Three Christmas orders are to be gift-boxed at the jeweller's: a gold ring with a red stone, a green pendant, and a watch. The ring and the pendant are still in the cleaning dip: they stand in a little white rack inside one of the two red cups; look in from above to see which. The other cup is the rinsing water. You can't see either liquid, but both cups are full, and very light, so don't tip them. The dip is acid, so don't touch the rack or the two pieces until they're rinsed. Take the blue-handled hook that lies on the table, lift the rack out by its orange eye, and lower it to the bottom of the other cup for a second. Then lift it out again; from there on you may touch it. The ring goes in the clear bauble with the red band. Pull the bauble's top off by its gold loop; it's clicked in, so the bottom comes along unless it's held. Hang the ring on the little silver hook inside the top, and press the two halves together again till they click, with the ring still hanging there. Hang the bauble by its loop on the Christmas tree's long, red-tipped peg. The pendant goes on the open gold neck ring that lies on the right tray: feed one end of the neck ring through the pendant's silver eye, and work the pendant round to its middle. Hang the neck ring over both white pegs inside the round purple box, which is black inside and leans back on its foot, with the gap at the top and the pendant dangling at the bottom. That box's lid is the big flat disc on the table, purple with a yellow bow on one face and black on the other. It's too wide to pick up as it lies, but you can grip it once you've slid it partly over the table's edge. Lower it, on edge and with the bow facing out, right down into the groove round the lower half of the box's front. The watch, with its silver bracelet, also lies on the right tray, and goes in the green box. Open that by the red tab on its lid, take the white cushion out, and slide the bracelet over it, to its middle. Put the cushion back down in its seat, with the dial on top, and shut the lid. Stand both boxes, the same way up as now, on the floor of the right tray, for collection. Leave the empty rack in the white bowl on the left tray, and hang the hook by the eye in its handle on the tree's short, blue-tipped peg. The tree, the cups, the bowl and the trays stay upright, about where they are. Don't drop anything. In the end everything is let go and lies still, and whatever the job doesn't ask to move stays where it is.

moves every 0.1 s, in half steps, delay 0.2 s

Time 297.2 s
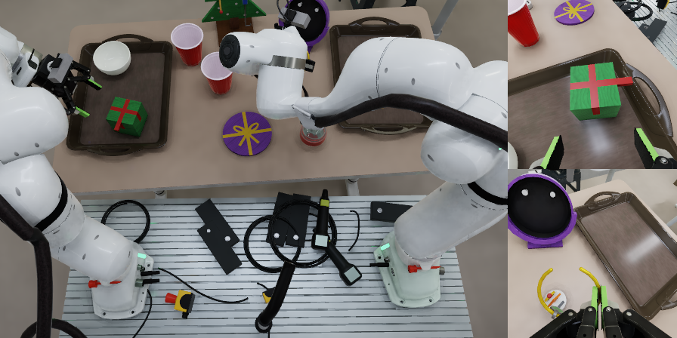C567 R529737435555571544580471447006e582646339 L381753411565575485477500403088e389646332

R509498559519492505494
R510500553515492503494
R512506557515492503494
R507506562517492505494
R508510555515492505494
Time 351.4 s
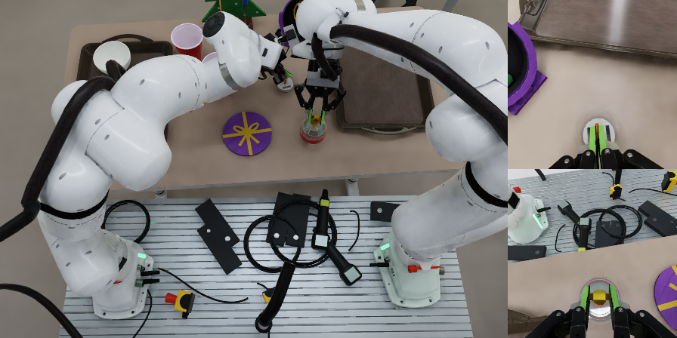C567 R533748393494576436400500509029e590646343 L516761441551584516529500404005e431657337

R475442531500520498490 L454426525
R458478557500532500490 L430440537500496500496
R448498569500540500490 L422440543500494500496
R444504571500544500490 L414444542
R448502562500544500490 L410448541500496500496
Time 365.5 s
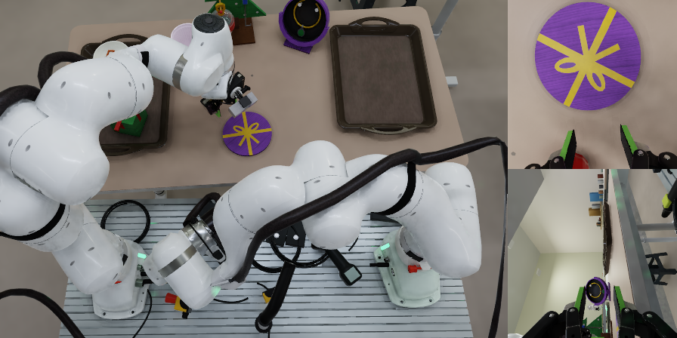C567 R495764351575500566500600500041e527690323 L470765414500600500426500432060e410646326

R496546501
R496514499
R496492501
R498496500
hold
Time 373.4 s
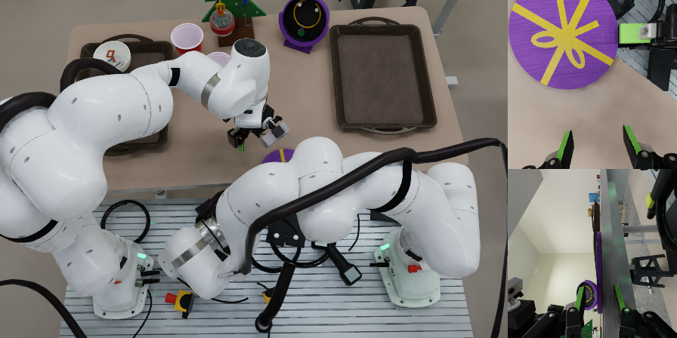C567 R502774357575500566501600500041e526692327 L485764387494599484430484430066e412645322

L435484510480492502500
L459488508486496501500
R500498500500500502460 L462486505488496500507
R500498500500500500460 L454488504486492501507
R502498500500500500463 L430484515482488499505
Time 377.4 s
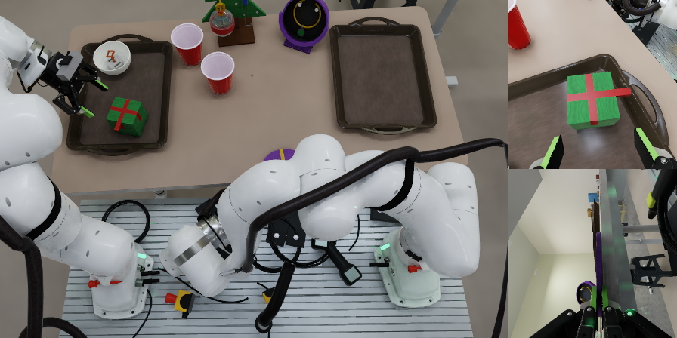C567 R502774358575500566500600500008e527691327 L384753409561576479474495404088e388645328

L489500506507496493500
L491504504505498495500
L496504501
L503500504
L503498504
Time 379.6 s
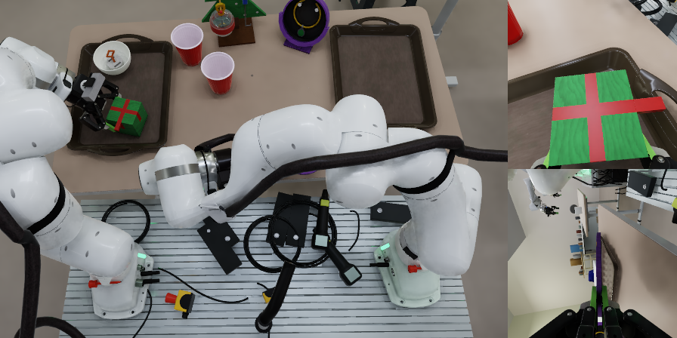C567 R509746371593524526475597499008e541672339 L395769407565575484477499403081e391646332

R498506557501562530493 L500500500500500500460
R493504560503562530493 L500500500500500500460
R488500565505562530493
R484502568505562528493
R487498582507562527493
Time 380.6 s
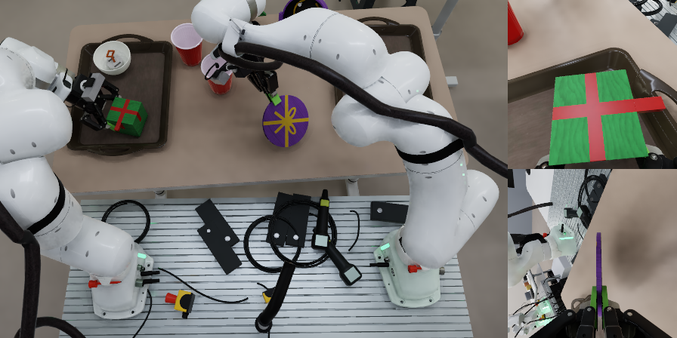C567 R507745410544570443457572555008e556675368 L395769407565575484477499403077e390646332

R507482606508554519493
R513480605508552519493
R519480604507548517493
R523480604507546517493
R529478600505544515493
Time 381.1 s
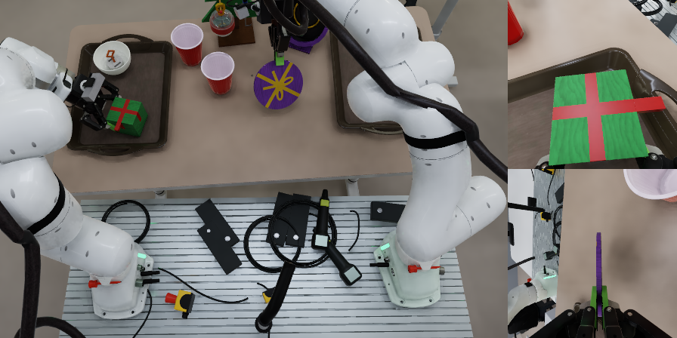C567 R510741439499579439478560577008e568679380 L395769407565575484477499403077e390646332

R535478601505544515493
R542474598507542515493
R544474596507540515493
R551472590505540515493
R557472589505540515493
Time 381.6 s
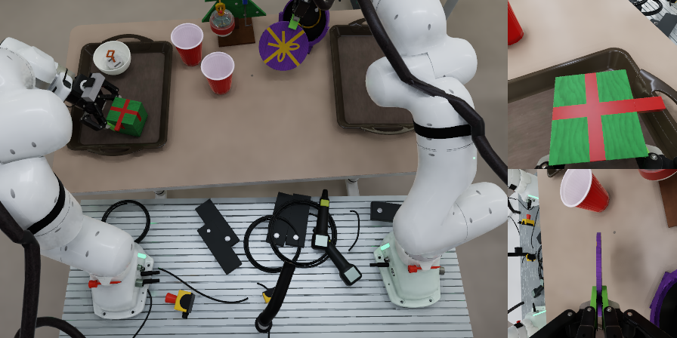C567 R519734465465580451503553585007e580681387 L395769407565575484477499403077e390646332

R561472588507538515493
R562470582506536513493
R565470580504536513493
R570470581505536515493
R539482548502520510493
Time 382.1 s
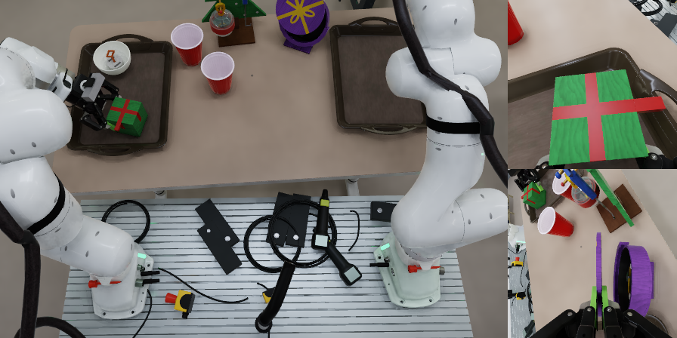C567 R535727489442576473527550582007e591681389 L395769407565575484477499403077e390646332

R508496513
R483504495
R496502503
R509500502
hold
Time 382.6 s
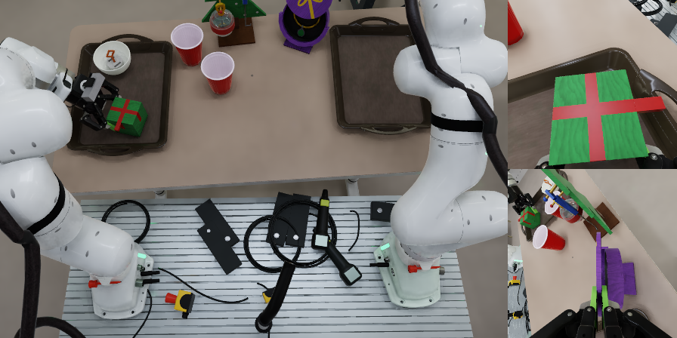C567 R542724496435574481534550580007e595682390 L395769407565575484477499403077e390646332

R496500499
hold
hold
hold
hold
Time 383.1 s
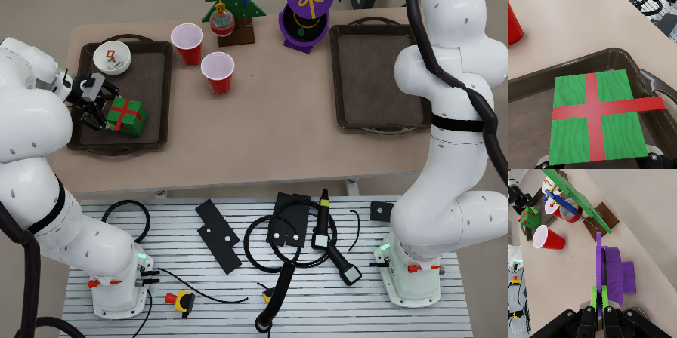C567 R542724496435573481534551579007e595682390 L395769407565575484477499403077e390646332

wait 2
R500512498
R499524496
R499530494
R501526492
R500522490
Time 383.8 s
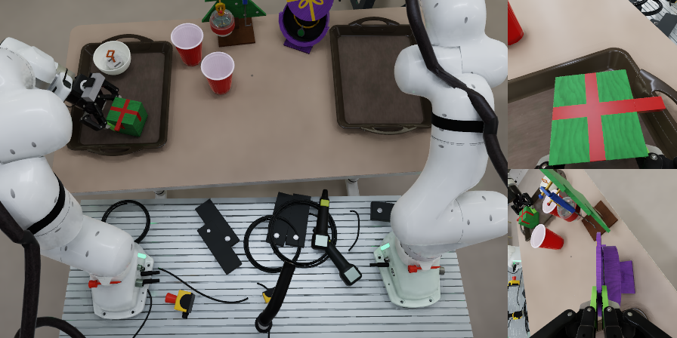C567 R542727496435573481534551579007e595681390 L395769407565575484477499403077e390646332

R498524488
R496526487
R496526487
R499516492
R501510494
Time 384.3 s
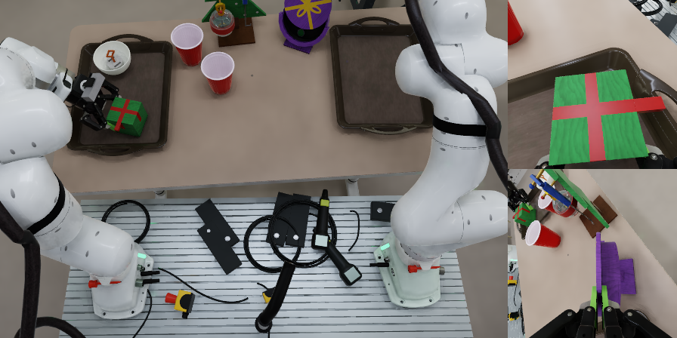C567 R541733494435573481534551579008e594677388 L395769407565575484477499403077e390646332

R499510494
R499508494
R499508494
R501510494
R501510494
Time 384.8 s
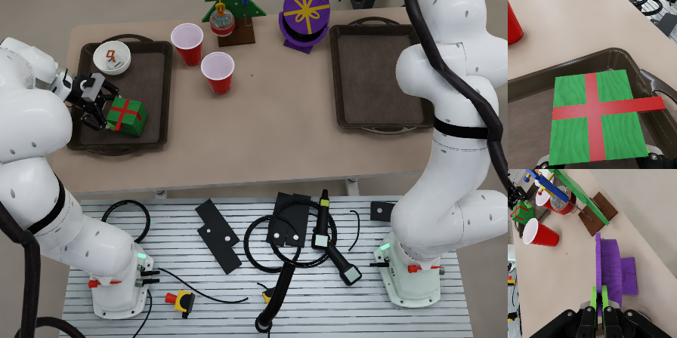C567 R541736492435573481534551579008e594675386 L395769407565575484477499403077e390646332

R499510494
R499510494
R499510494
R499504496
hold
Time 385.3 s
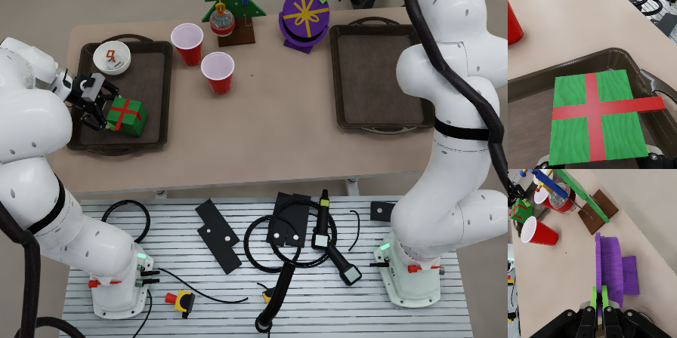C567 R540739491435573481534551579008e594674385 L395769407565575484477499403077e390646332

hold
hold
hold
R502500500502500500514
R502500500500500500506
R500500500500500500506
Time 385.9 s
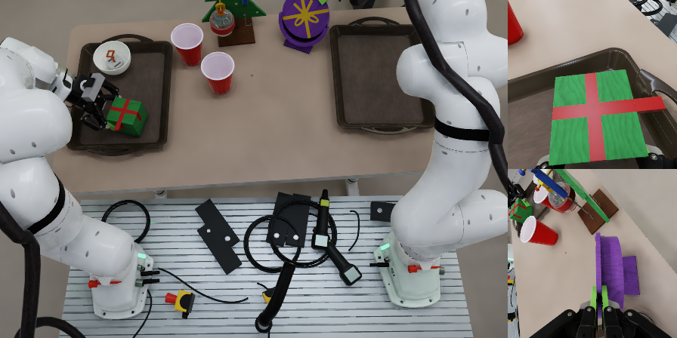C567 R540739491435573481534550579008e593674385 L395769407565575484477499403077e390646332

hold
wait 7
R506494501
R513486504
R516480509500500500510
R515482514500498500510
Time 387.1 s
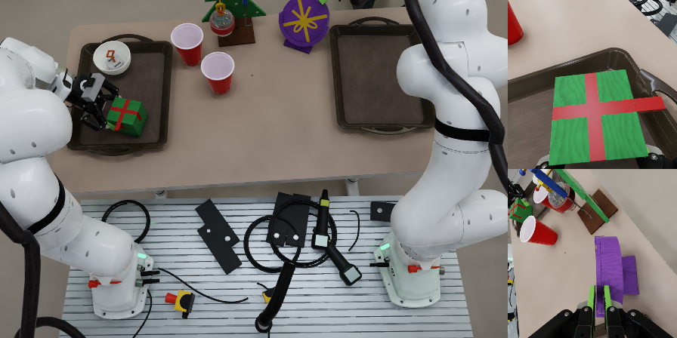C567 R541738491435574482534550580013e594674385 L395769407565575484477499403077e390646332

R507492515500498500540
R503498516498500500534
R501498514498500500531
R499496514500500500521
R499496514500500500511
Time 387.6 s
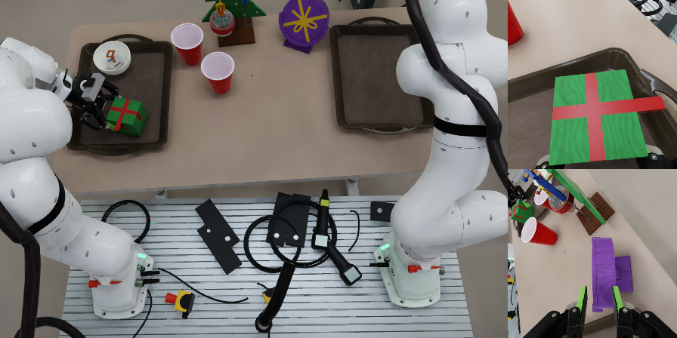C567 R543736494435574481534550580042e595678388 L395769407565575484477499403077e390646332

R500498510
R501500504
hold
hold
hold
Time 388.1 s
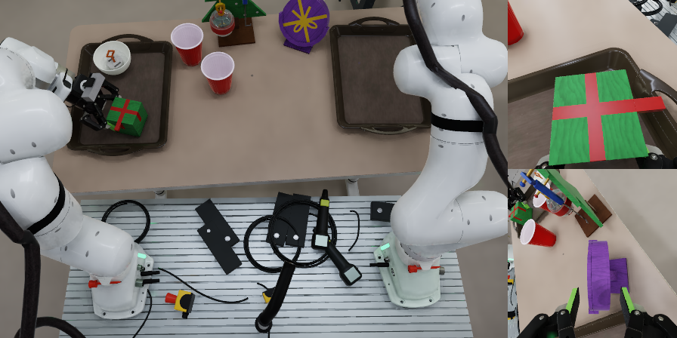C567 R543735497435574481534550580058e595682390 L395769407565575484477499403077e390646332

hold
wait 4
R485518497
R470532491
R472530493
R479522496
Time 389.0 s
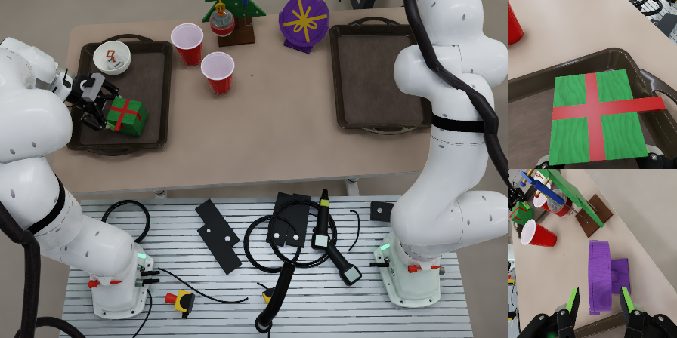C567 R541737496435573481533551579058e595681390 L395769407565575484477499403077e390646332

R487516496
R485520497
R483518497
R487512498
R489512498
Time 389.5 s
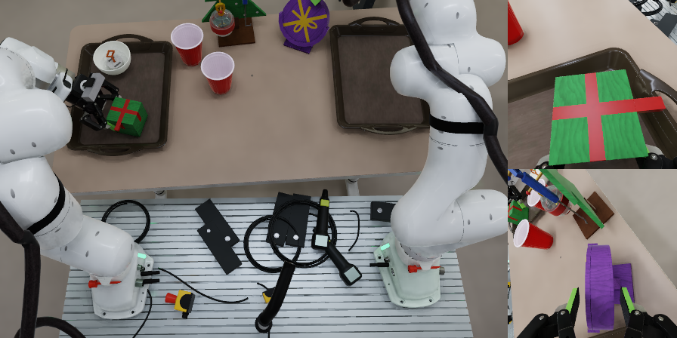C567 R536743495435574481534551579058e592680389 L395769407565575484477499403077e390646332

R492508499
R492506499
R494508499
R489512498
R489510498
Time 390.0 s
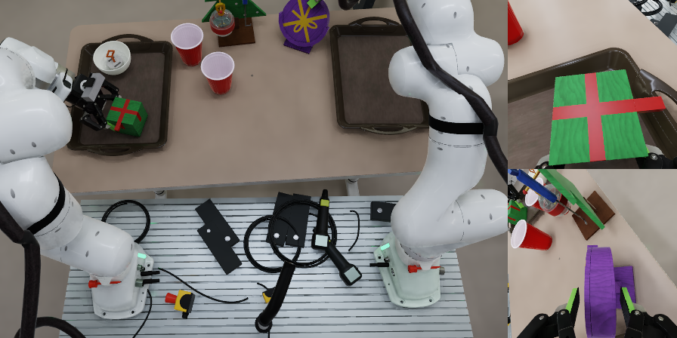C567 R534745494435574481534551579058e591680389 L395769407565575484477499403077e390646332

R494504499
hold
R500500502500500502460
R498500502500500502460
R498500502500500502460
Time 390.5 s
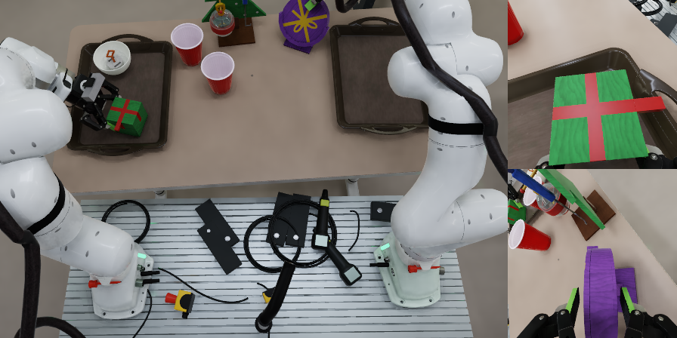C567 R532747493435574481534550579056e591679388 L395769407565575484477499403077e390646332

R500502502500500500460
R500500500500500500462
R500500500500500500462
R500500500500500500462
hold
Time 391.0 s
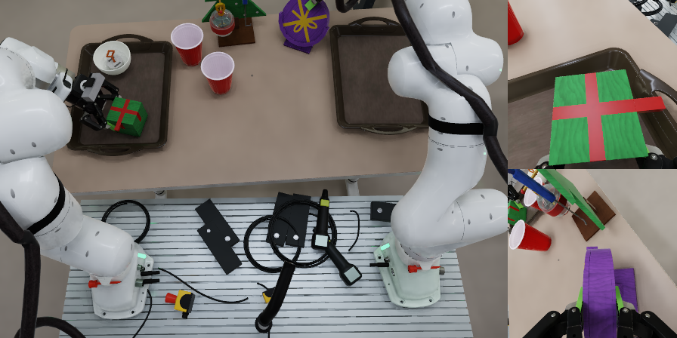C567 R532747494435573481533551580038e591679388 L395769407565575484477499403077e390646332

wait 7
R500492500
R500482500
R500460500
R500440500
R519436492
R536444487
R560468481
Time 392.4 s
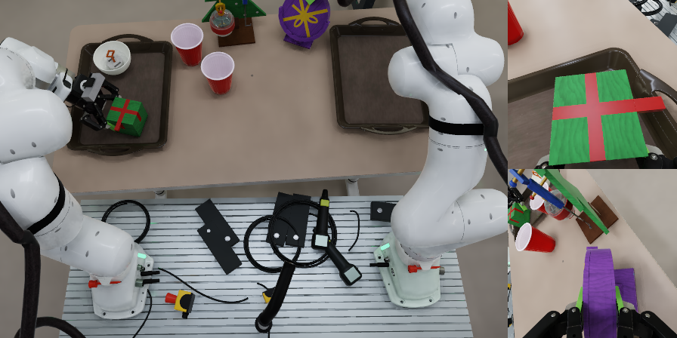C567 R533738494435574481533550580038e592678387 L395769407565575484477499403077e390646332

R567482476
R553492478
R551488478
R555484480
R557486479
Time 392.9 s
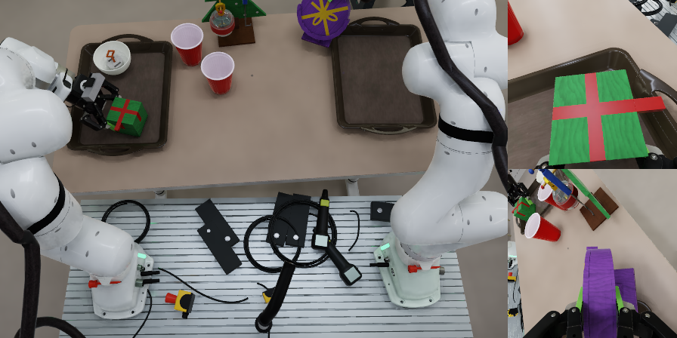C567 R546735490435573481533550580038e596672383 L395769407565575484477499403077e390646332

R557486477
R555488478
R551488478
R557486479
R559490477
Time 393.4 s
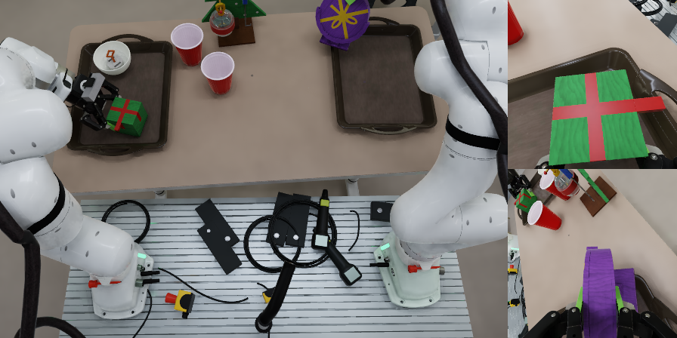C567 R561733485435574481534550580038e600667380 L395769407565575484477499403077e390646332

R551492478
R555494478
R555498478
R553500478
R547498481
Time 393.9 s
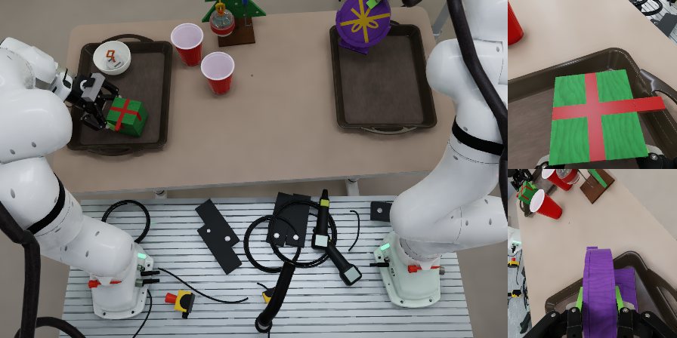C567 R576733481435573481533550580038e605664377 L395769407565575484477499403077e390646332

R534500484
R530502486
R528502487
R523498490
R515496491
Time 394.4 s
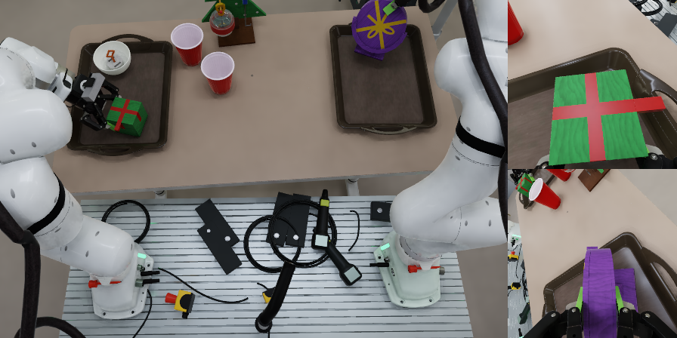C567 R587735477435573481533550580038e608663375 L395769407565575484477499403077e390646332

R511496492
R511496492
R513498492
R513498492
R513498492
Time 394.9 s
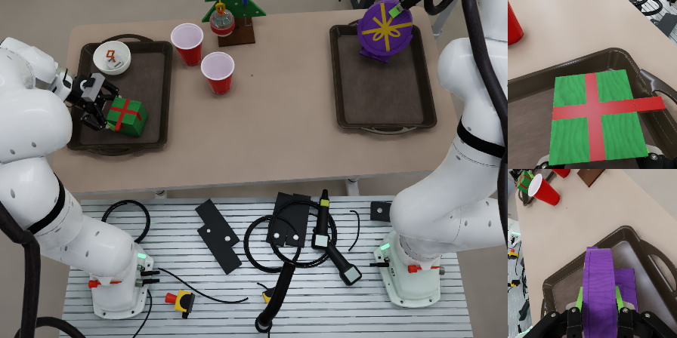C567 R591736476435573481533550580038e609663375 L395769407565575484477499403077e390646332

R507496493
R501492496
R497492496
R497492496
R499492496
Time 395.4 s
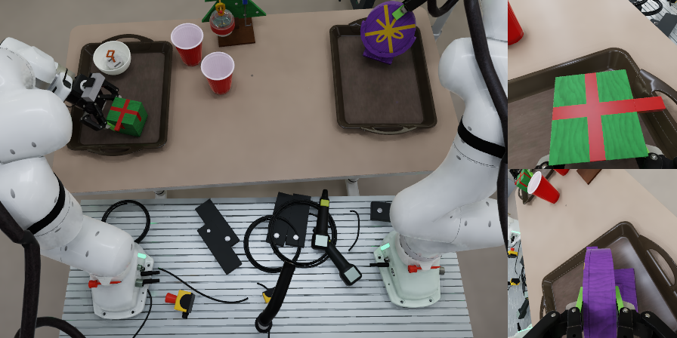C567 R593736475435573481533550580038e609663375 L395769407565575484477499403077e390646332

R499492496
R500494498
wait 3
R500516500
R500530500
R500536502
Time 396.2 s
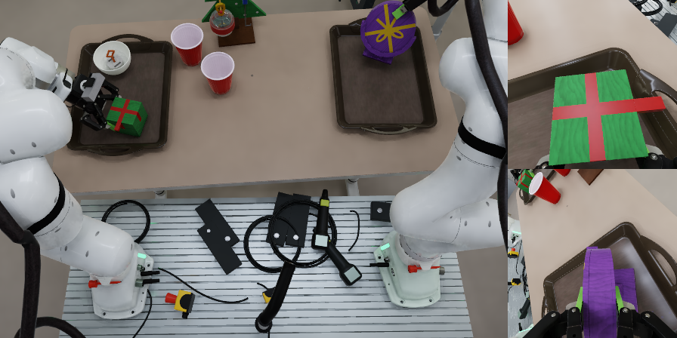C567 R592736475435573481533551579038e609663374 L395769407565575484477499403077e390646332

R500528502
R500514502
R500514500
R498510502
R498510502
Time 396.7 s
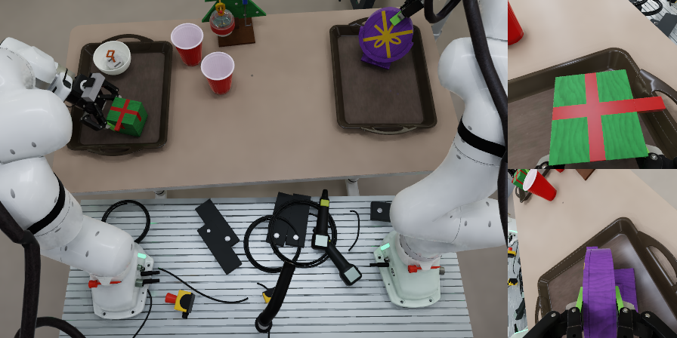C567 R593742475435573481534551579038e609663375 L395769407565575484477499403077e390646332

R498510502
R500514502
R500518502
R500510502
hold
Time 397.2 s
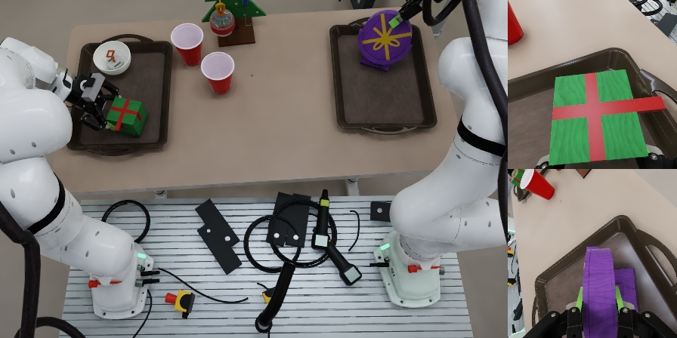C567 R593745475435573481534551579038e609664376 L395769407565575484477499403077e390646332

hold
hold
R498500500502500500522 L500488500
R498500500502500500522 L500476500
R500500498500500500522 L502450500
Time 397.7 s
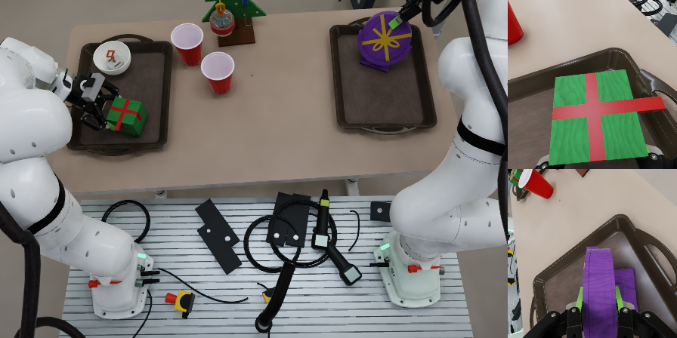C567 R593746475435573481533551580038e609664376 L395769407565575484477499403077e390646331

R502504500500500500514 L504430497
R502508500500500500505 L529430493
R500504502 L555442490
R518480507 L594474483
R537460512 L609494482500496500490
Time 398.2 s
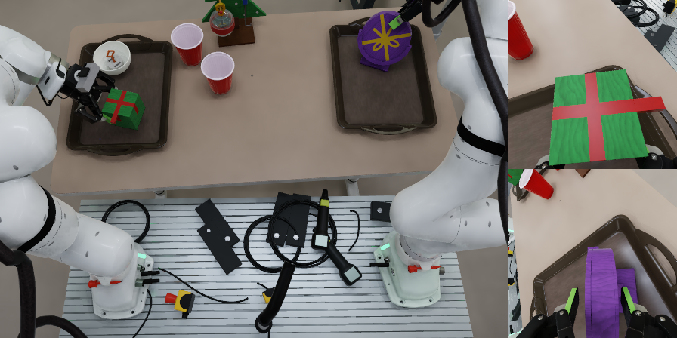C567 R592746475435573481533550580060e610664376 L398756406565575485477500403077e387644321

R550444509 L615500483
R550448507 L614496487
R545454490496522489500 L612492492
R548454471494544477500 L614494491500496500490
R542452450497552472500 L615494493
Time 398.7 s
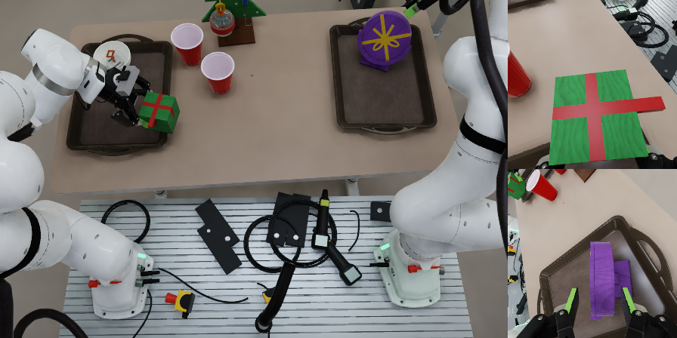C567 R604734477435575484539551577060e612662372 L429754402565575485478499402077e386643310

R535456447495550472500 L615492495
R536468455495550472500 L616492499
R541468456495550472500 L614494501500496498490
R540460452497550472500 L615494505
R540460450495548472500 L615494507
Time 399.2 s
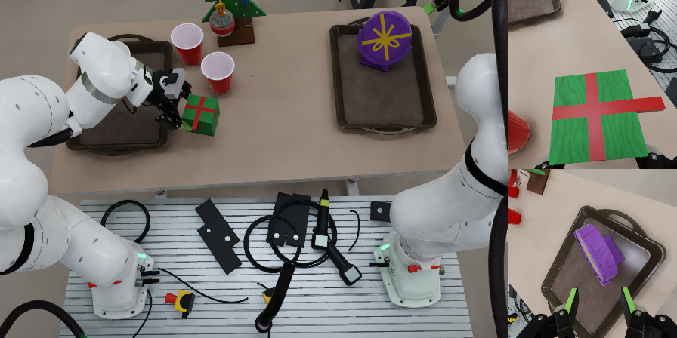C567 R614723467452587506577540549060e607648351 L455754400565575486480499402077e389642309

R540464454495550472500 L618494511500498500490
R540464454495550472500 L618494513
R542462454495550472500 L616494513500496498490
R544462451495550472500 L615494516
R544460453495550472500 L615496520
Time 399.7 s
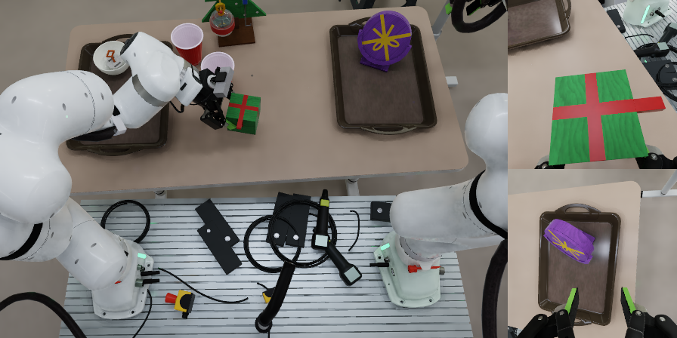C567 R625712455480596518598519507060e604642328 L484753401565575488482500402077e399643316

R542460454495550472500 L618494521500498500490
R523476471495528483500 L618496525
R506494491497508494500 L616496523500496498490
R502506502 L615498526
R505502503 L615500528
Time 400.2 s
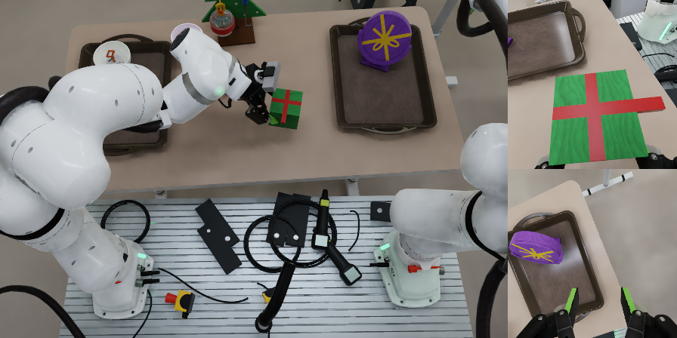C567 R633703445505598517596500471060e600642317 L512753405565575489483500401077e413647326

L616500532
L614502536500498500490
L612504536
L614504536500496500490
L613506538
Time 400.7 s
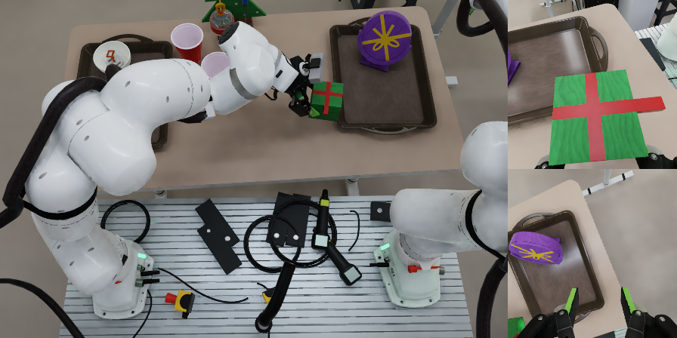C567 R633704446505599516596500471060e601642318 L540754412566575490485500401077e430656336

L613506540
L612508543
L610508543498498500490
L585508533
L559504522e529560527
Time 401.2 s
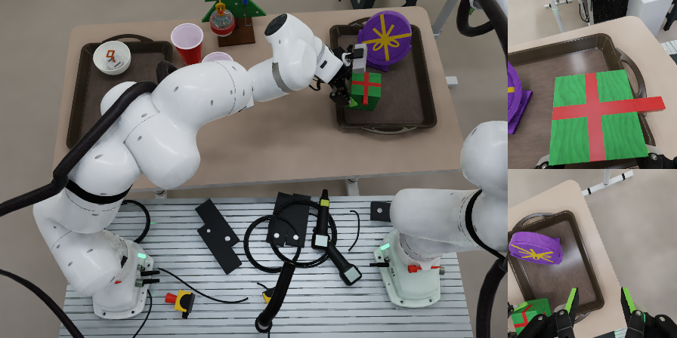C567 R634704446505599516596500471060e601642318 L570757423566575491488499401077e446673346

L526498507e507526515
L509494502
L504496497
L505496495
L504496497
